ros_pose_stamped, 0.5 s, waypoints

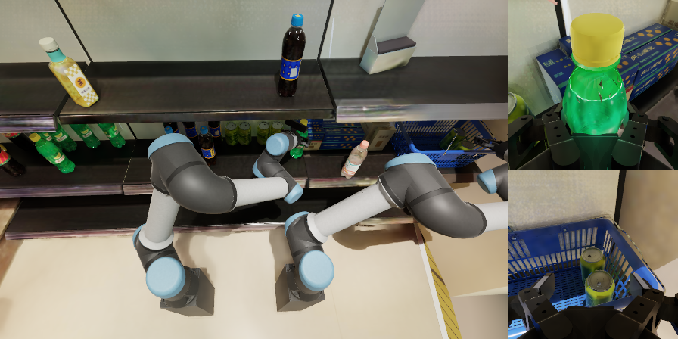R 447 -1028 226, 83 -26 -50, -30 -95 0, 85. L 572 -279 142, 65 -51 -57, -61 -79 0, 58. Camera -168 -19 960, 57 -4 -82, -5 -100 2
right_pose: {position: {x: 0.4466, y: -1.0281, z: 0.2257}, orientation: {x: 0.856, y: -0.134, z: 0.494, w: 0.075}}
right_gripper: {position: 0.0849}
left_pose: {position: {x: 0.5721, y: -0.2786, z: 0.1415}, orientation: {x: 0.838, y: -0.286, z: 0.439, w: 0.152}}
left_gripper: {position: 0.0585}

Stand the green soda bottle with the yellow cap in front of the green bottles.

right_pose: {position: {x: 0.4466, y: -1.0281, z: 0.2256}, orientation: {x: 0.856, y: -0.135, z: 0.494, w: 0.075}}
left_pose: {position: {x: 0.4841, y: -0.2101, z: 0.2248}, orientation: {x: 0.839, y: -0.286, z: 0.437, w: 0.151}}
left_gripper: {position: 0.0188}
